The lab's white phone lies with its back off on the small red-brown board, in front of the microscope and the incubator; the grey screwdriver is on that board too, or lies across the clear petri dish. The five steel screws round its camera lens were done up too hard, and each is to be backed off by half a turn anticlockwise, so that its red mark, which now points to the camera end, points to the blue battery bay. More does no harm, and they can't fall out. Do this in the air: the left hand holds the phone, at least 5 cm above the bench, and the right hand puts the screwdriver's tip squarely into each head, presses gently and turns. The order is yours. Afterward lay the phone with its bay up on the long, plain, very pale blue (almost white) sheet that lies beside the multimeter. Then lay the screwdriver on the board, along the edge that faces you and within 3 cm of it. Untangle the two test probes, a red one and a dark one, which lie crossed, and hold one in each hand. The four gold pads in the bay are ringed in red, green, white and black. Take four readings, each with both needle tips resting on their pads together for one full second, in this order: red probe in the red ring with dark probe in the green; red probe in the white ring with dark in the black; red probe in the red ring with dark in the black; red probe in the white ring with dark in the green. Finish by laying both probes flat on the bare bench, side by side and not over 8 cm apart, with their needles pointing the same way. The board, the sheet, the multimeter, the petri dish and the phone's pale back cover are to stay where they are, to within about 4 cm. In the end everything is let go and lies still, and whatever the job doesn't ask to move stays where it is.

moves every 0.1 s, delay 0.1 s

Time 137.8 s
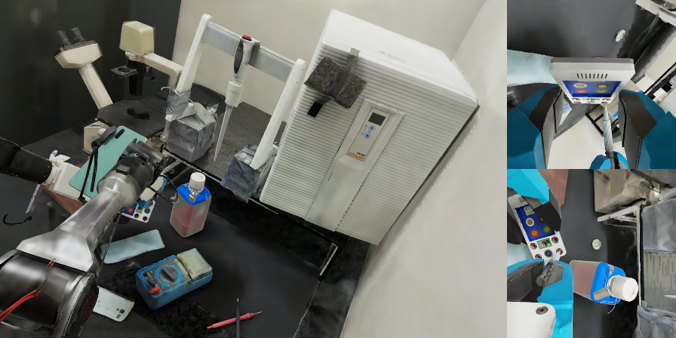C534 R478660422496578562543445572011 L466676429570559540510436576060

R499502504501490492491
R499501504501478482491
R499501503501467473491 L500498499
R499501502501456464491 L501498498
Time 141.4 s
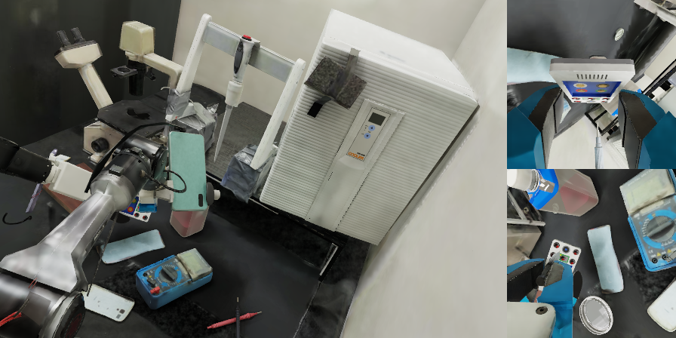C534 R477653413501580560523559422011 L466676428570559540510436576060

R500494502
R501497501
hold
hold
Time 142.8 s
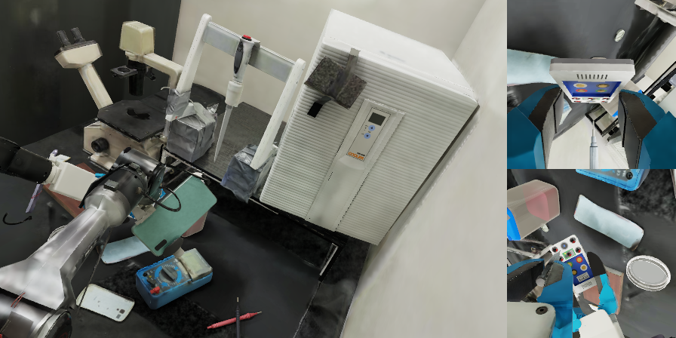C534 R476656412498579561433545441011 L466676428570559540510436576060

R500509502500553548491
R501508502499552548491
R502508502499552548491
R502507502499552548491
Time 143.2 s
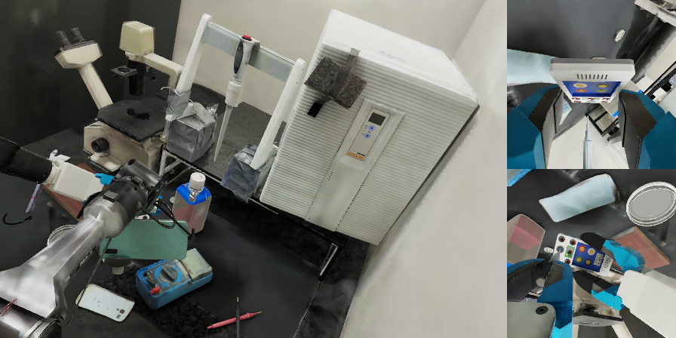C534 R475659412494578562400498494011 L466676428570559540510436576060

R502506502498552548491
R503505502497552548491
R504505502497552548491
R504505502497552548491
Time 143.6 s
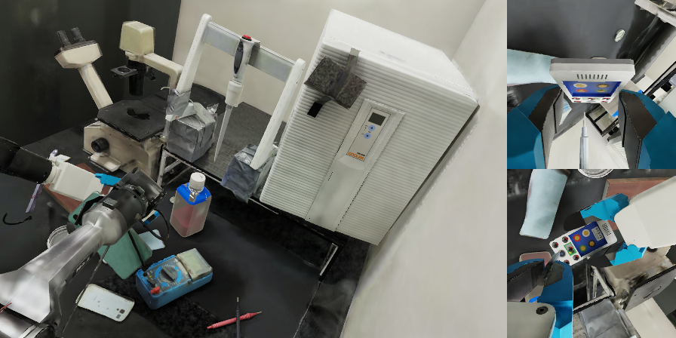C534 R475660412491576564428451548011 L466676428570559540510436576060

R505505502497552548491
R505504502497552548491
R505504501496550546491
R505505501496548545491
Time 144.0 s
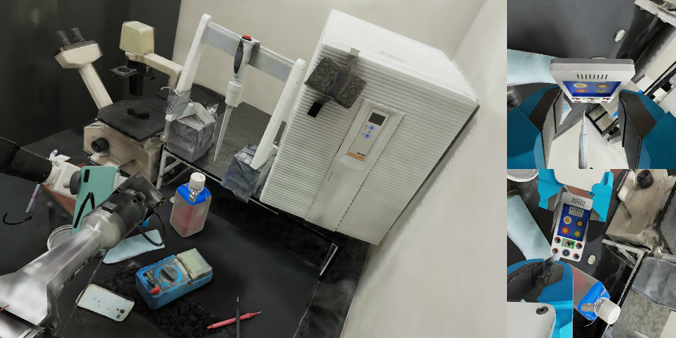C534 R476661412490574567499433574011 L466676428570559540510436576060

R504507501497533530491
R504510501497518516491
R503509501498506505491
R503509500
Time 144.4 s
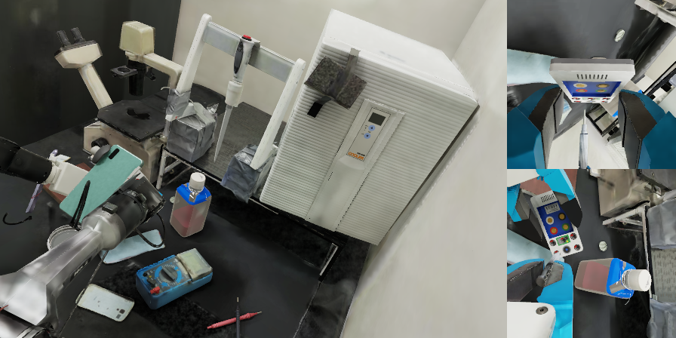C534 R476661412491573568545442568011 L466676428570559540510436576060

R502509501
R502508501
R503508500
R503508500
R502507500
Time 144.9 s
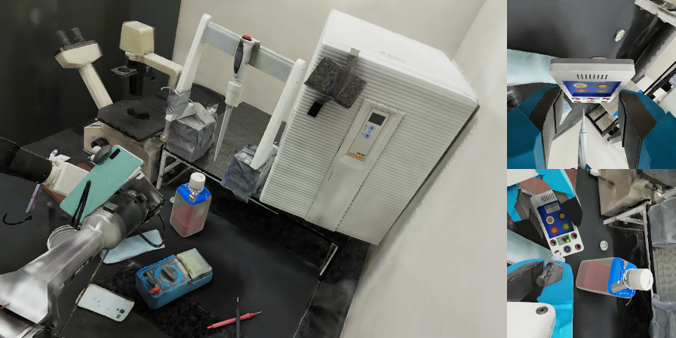C534 R476662412490573568546443568011 L466676428570559540510436576060

R501504501
hold
hold
hold
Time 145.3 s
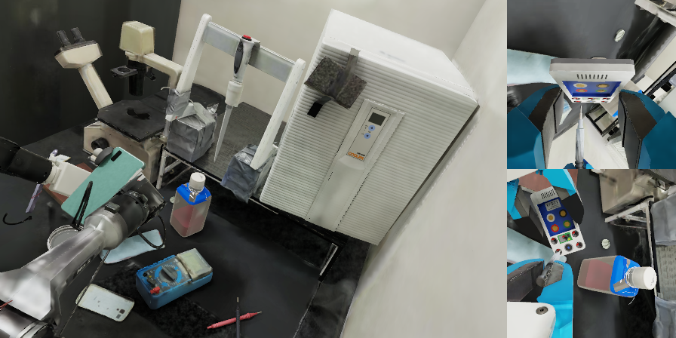C534 R477663412491574567547444568011 L466676428570559540510436576060

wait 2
R501500500
R502499501
R501502501
R501504500499501501491
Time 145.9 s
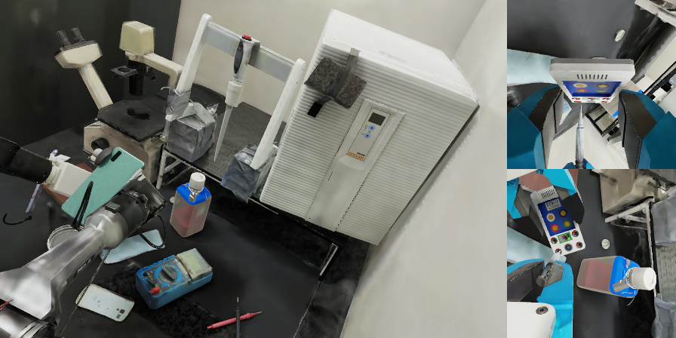C534 R477664412491574567546443569011 L466676428570559540510436576060

R501506500
R501508500498501502491
R501508500497501502491
R501507500497501502491
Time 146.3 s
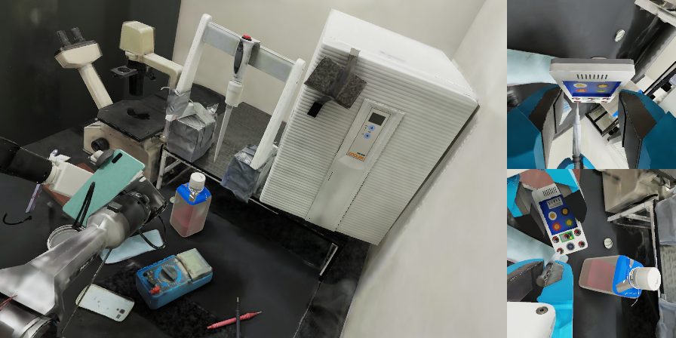C534 R477666412490575565546445570011 L466676428570559540510436576060

R500503500
hold
L500497500
L500498500
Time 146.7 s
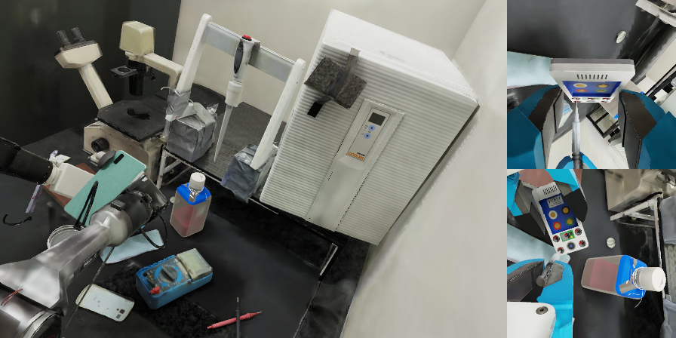C534 R477667413490576565547446570011 L466677428569560540511436576060

L500498500
L500498500
L500498500
hold
hold
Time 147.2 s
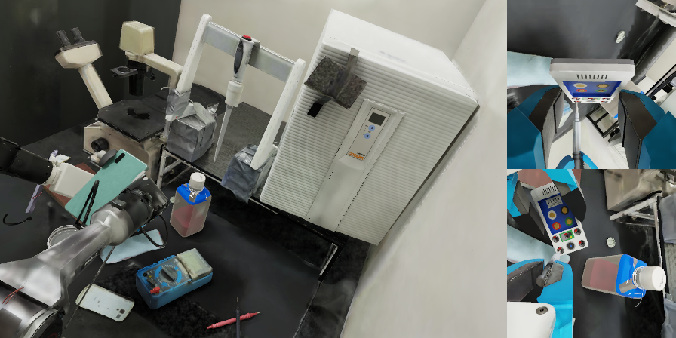C534 R477667413490576565548447570011 L466677428569560540511436576060

hold
R500501498
R500501498
hold
R500502502
R500504505
R500504506
R500504506
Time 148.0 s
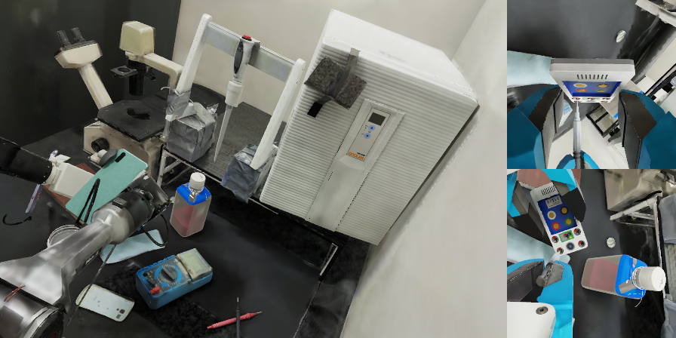C534 R477667413490576564548447570011 L466677428569560540511436576060

R501502506501496496491
R501501505502492492491
R501501504503480482491
R501501503504469473491
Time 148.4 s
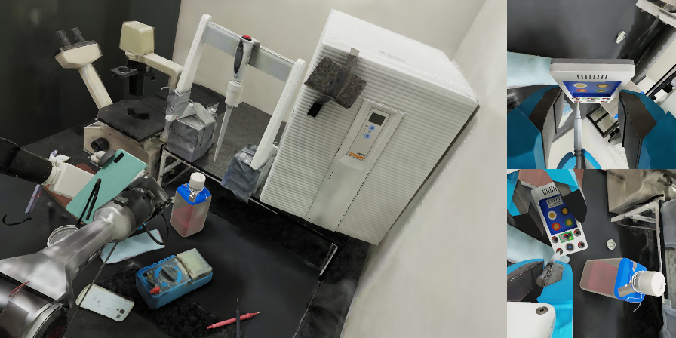C534 R477667414489576564541445572011 L465677429569560540511436576060

R500501502505459464491
R499502502505454460491 L501499498
R499502502504462467491 L501499498
R500502501503471475491 L501500498
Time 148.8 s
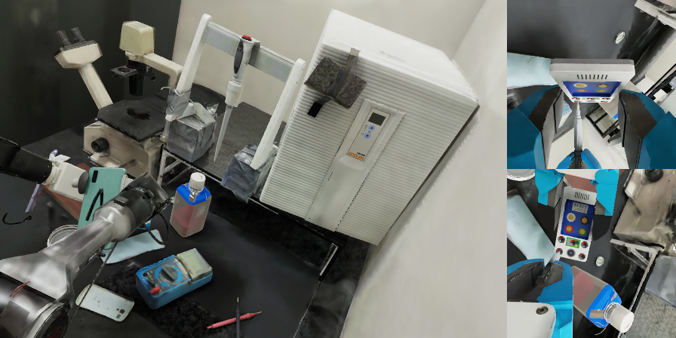C534 R477667414489577563487436576011 L465677429569560541511436576060

R500498498502484486491 L501500498
R501493494501492493491 L501499498
R502488489501497497491
R501483486
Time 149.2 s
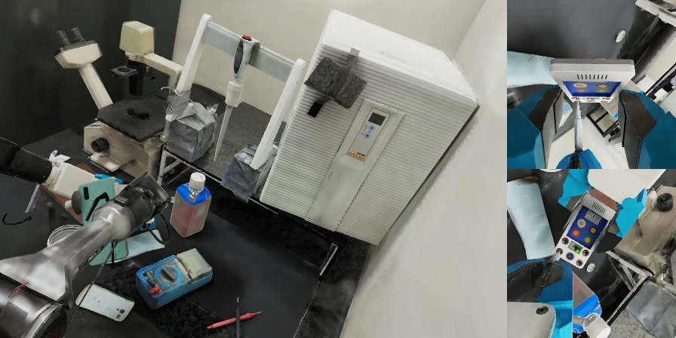C534 R477667413489578562463439570011 L466676428570559540511436576060

R501480485 L499501503
R501477486 L499502503
R502479491502499498491 L499502502
R502482494502499498491 L499502502
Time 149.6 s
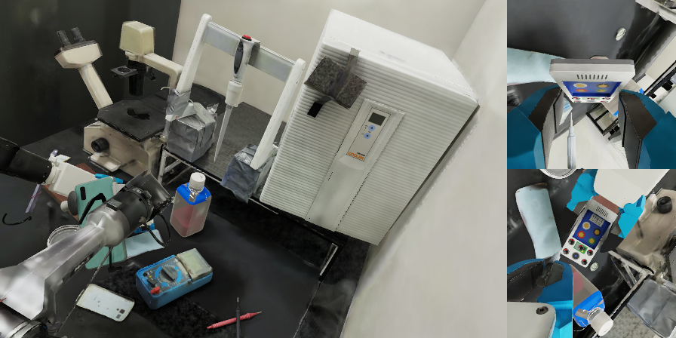C534 R477662407489579561463440571011 L466676428570559540511436576060

R502487498502499498491 L499502502
R502490501503499498491 L499502502
R502492503503500498491 L499502502
R502492504503500498491 L499502502
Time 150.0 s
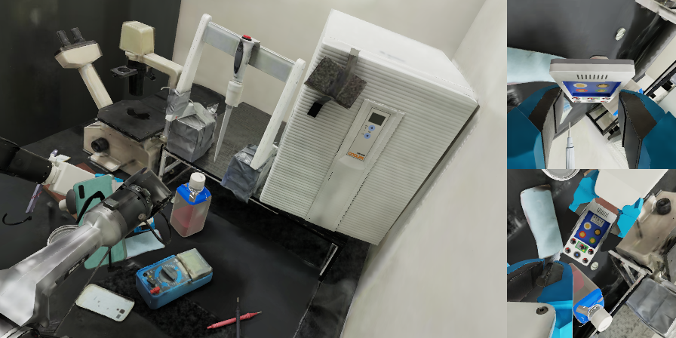C534 R477660406489579560463440571011 L466676428570559540511436576060

R501493504503500499491 L499502502
R501492504503499499491 L499502501
R500493504503499499491 L499502501
R500494504 L499502500
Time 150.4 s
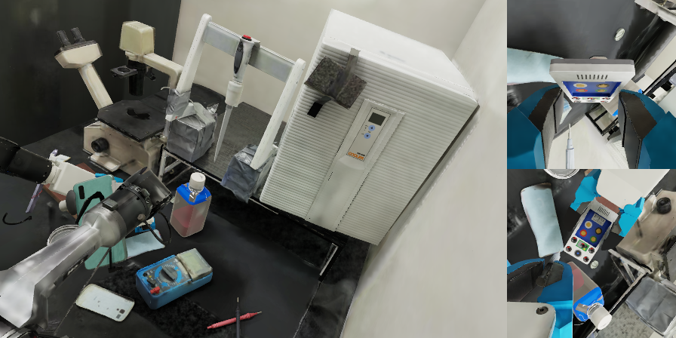C534 R478660405490579561462440571011 L466676428570559540510436576060

R499496504
R499497503
R500498503
R501498502
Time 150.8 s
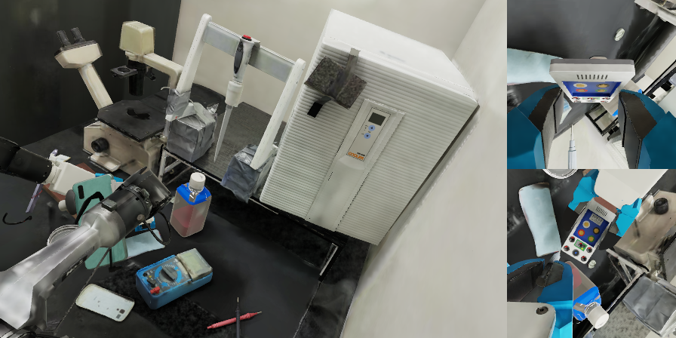C534 R477659406489578562461440570011 L466676428570559540510436576060

R501499502
hold
hold
hold
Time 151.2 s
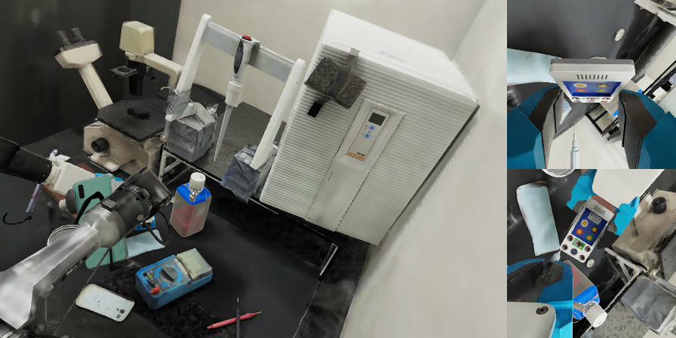C534 R477659406489578562461439569011 L466676428570559540510436576060

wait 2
R501496496 L503503497493495497490
R502492492 L505504493486489493490
R515501494500489487491 L510512487473477487490
R525514496500478474491 L515518481463467483490
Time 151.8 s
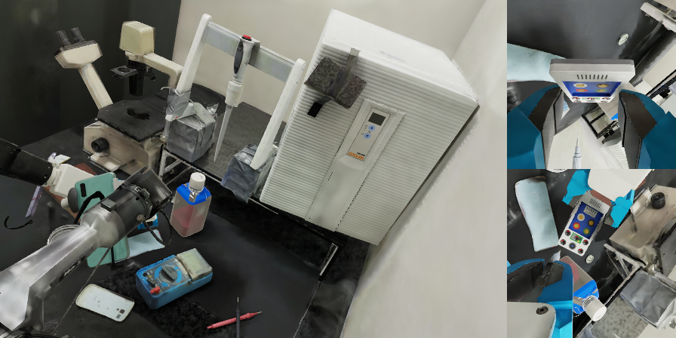C534 R479657406491577563460439568011 L466678427569560541502443582060

R531523499498472468491 L517527479459460482490
R534531499496471468491 L516535479459458482490
R528528499495478476491 L511536484467465486490
R520522499496484482491 L507534489476472490490
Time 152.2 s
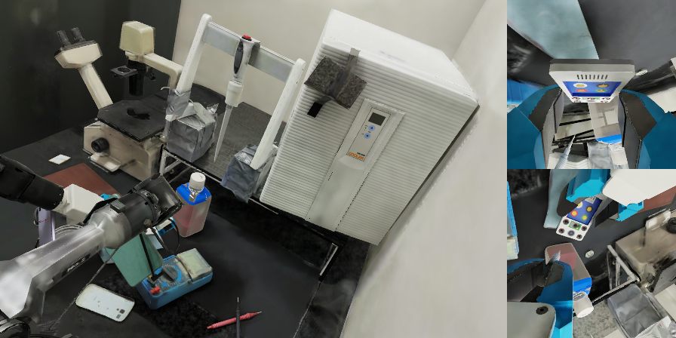C534 R489661407498578562423459549011 L472689419561567542452489587060

R510516497497492491491 L503526495487484495490
R505513496497497496491 L501519499495492498490
R503512495497499499491 L501513501499497499490
R502511495497500500491 L500512501
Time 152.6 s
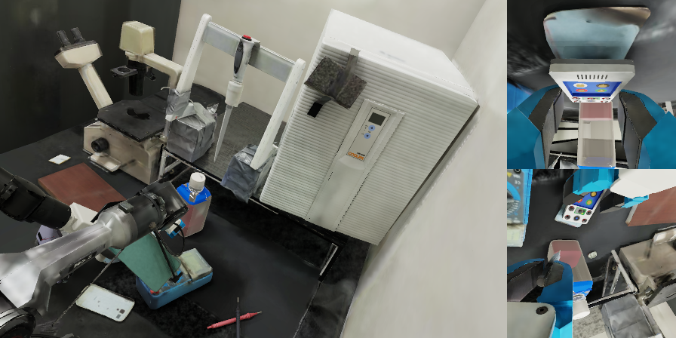C534 R492662408500578562417466543011 L473696419558569544439500579060

R501511495497500500491 L500511498
R500511495497500501491 L499510497
R501509496 L499507497
R501506497 L499505497
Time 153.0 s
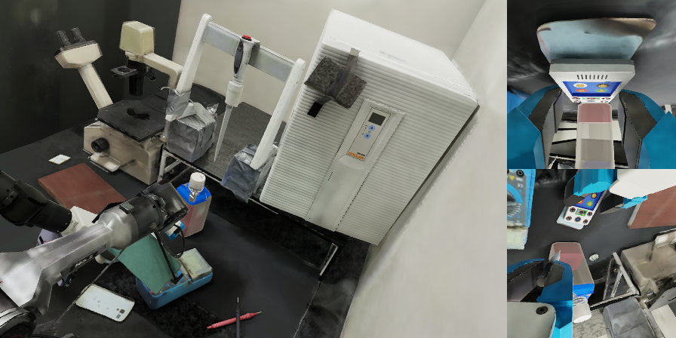C534 R492664407500579561417466544011 L473699419558568545439501579060

R500503498 L499503498
R499501499 L499504497
L499504498501501501515
L499504498500501501515
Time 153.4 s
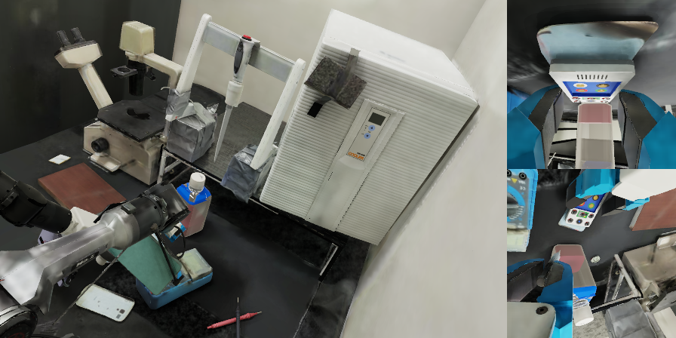C534 R492665407500580561417466544011 L473699419558568545439500579062

L499503498500501501512
L498503498
L498503499
L498503499
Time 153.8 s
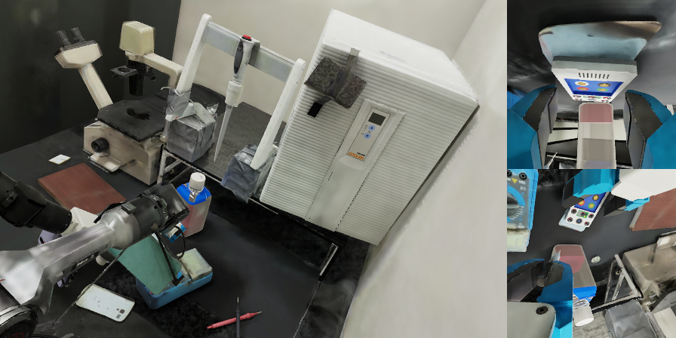C534 R492665407500580561417466544011 L474699419558568544439500579074

L498502499
hold
L499494500
L500486500
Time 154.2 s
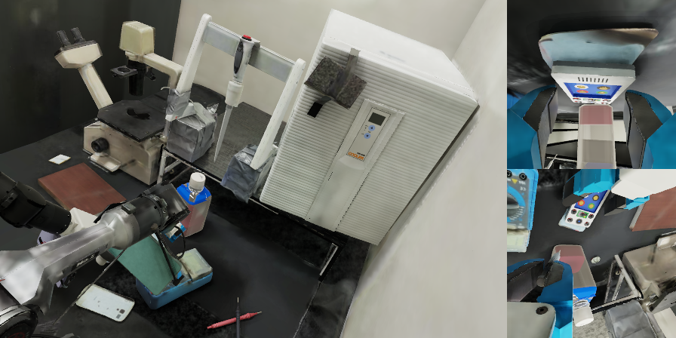C534 R492665407500580560417466544011 L473700418558569544439500580074

L500473501
L502458502
L500452504491492494500
L498452504482484491500
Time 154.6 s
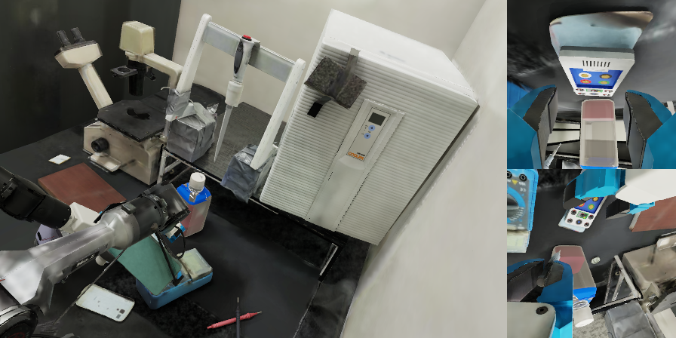C534 R492665407500580560417466544011 L473694417557570543440501580074

L494458505467474487500
L491463505456468484500
L488468506450467483460
L488472504449468484460
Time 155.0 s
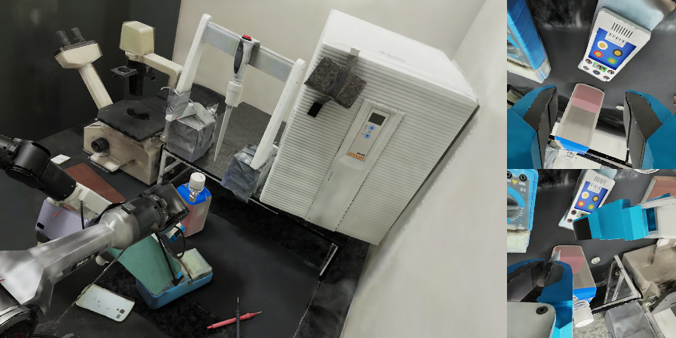C534 R492665407500580560417466544011 L472681418556576532422535552066

L490475502449471485475
L491477501449473485495
R494502502 L492479499448475485500
R487504503499499500491 L493479499448477484500
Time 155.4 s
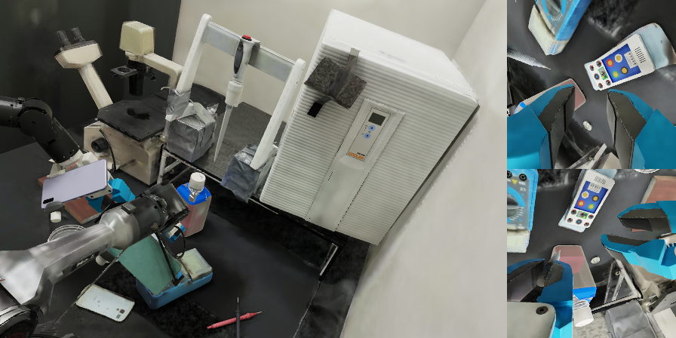C534 R492665407500580560417466544011 L468676419561579507421561492035

R475508507499499501491 L496482498452479485500
R467511511499499501491 L498486497454481486500
R467512512500500501491 L505496494468488490500
R471512511500500502491 L512503492480494494500
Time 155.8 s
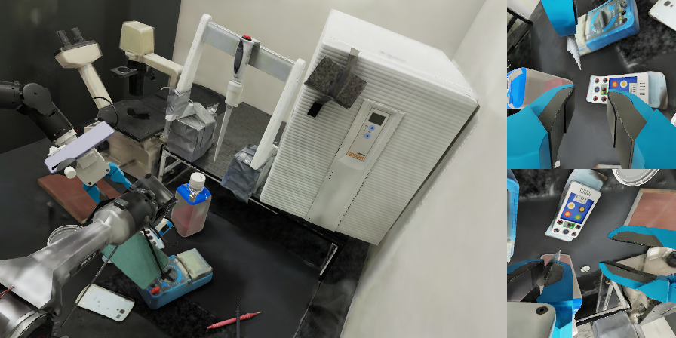C534 R482667409497581558415467541011 L466671421573567486440554441035

R480510508 L513507493491498497500
R488508506 L511507496496499499500
R495505504 L507503499
R500504503 L505500500
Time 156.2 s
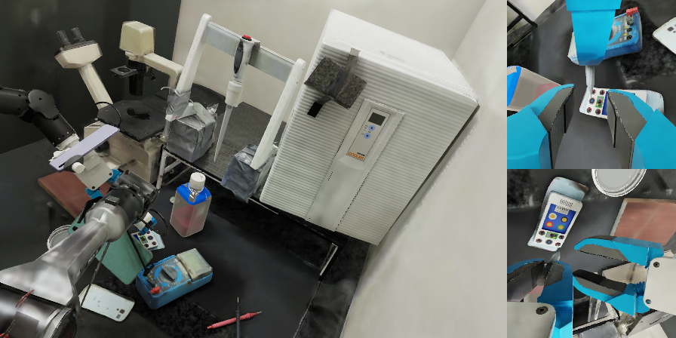C534 R474670411495582558416465541011 L469674419576563481444547432035

R502503502 L503499501
R502503501 L503498501
R502503501 L503498501
R503503501 L502498501
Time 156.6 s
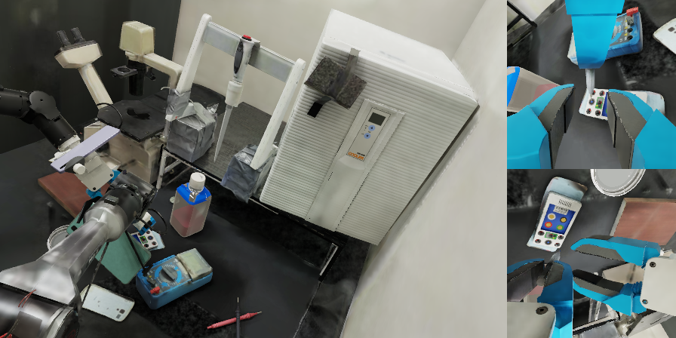C534 R474670411495582558416465541011 L470674419576562481444547432035

R502501501
hold
hold
hold
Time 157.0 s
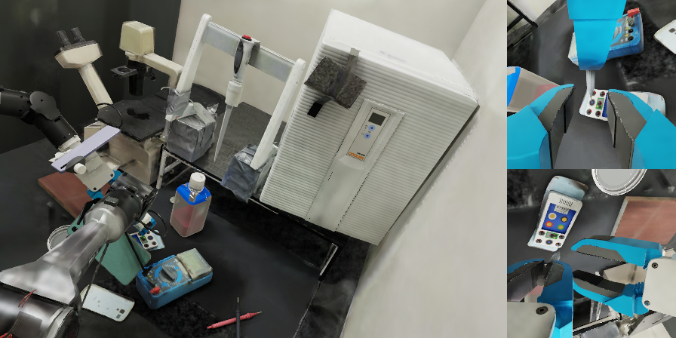C534 R475671412496581558416465542011 L470674418576562481444547432035

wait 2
L503501500
L506503499
L511507497
L515510496
L516510496
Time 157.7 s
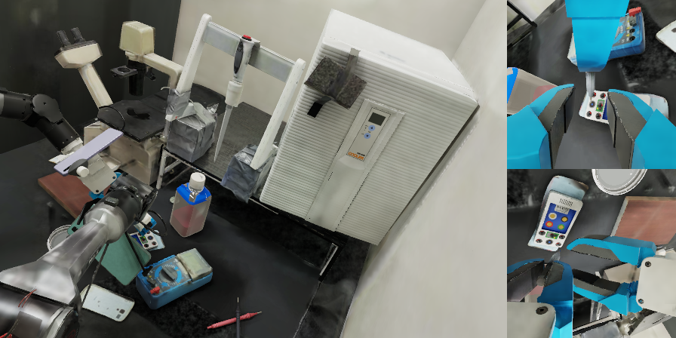C534 R475671412496581558416465542011 L472676418576562481444547432035

L514509497
L510506498
L507503499
L505501500
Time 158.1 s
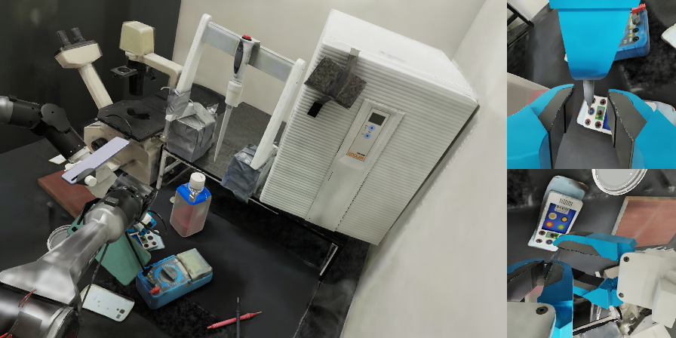C534 R475671412496581558416465542011 L476679417576562481444547432035

L503499500
L501499500
hold
L501499500500500499465
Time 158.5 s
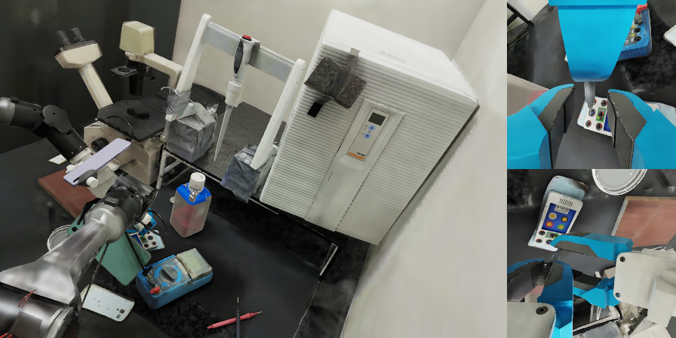C534 R475671412496581558416465542011 L477680417576562481444547432035

L501499500500500499465
L500499500500500499481
L499500499499500500490
L499501499499500500490
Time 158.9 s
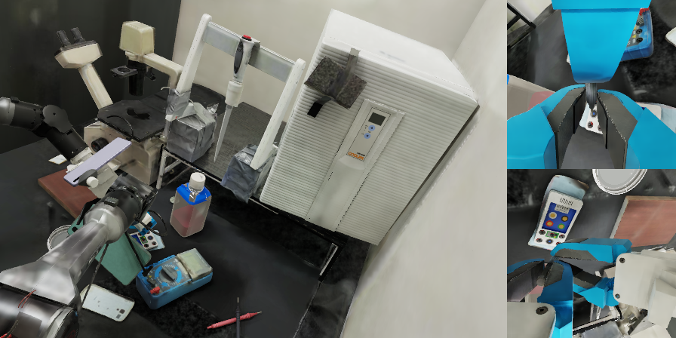C534 R475671412496581558416466542011 L477679417576562481444548432011

L499501499499500500490
hold
hold
hold
hold
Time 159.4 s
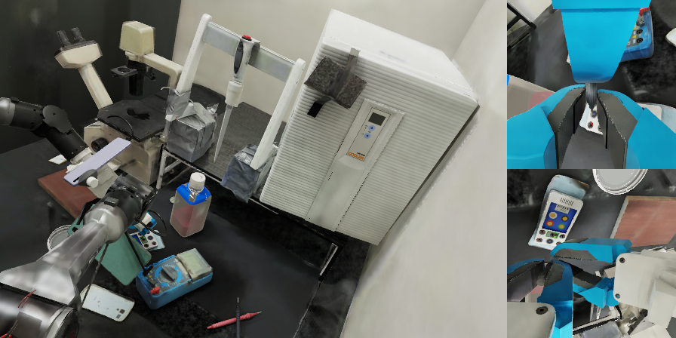C534 R475671412496581558416466542011 L477679417577561481445548432011

hold
hold
R500500500500500500517
R500500500500500500517
R500500500500500500512
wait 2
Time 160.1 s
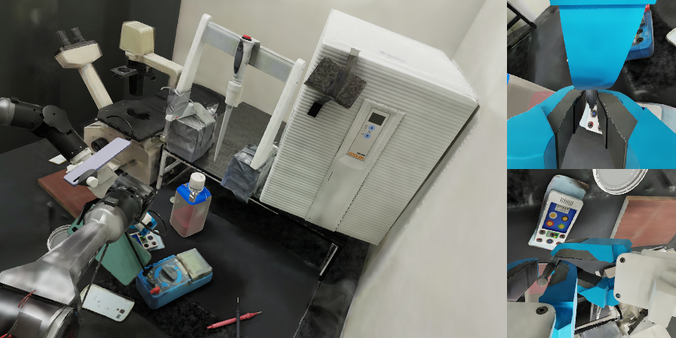C534 R475671412496581558416466542026 L477679417577561481445548432011

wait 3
R500495496
R501490492
R501481485
R502474479
R518478477499499495500 L493500503510506499490
